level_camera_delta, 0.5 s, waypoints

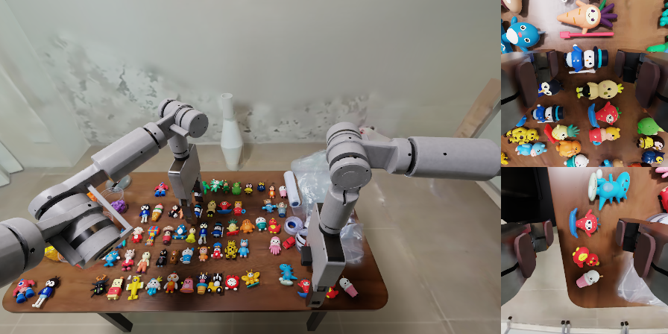R 170 733 287, 0 100 0, 8 0 100, 101. L -219 771 579, 0 100 0, 16 0 99, 94. Base. Camera 796, 0 68 73, 100 1 0

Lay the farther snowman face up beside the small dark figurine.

R500500499500500500500 L500512498500499499501 B500500500
